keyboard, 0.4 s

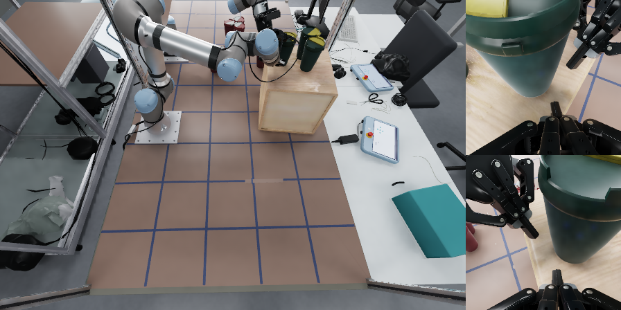R 207 635 868, 27 74 61, 91 0 -41, 0. L 202 634 948, 31 75 -58, -88 0 -47, 0. Camera 993, 1 87 48, 100 -1 0

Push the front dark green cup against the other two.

R> d1 r1 x1 L> f1
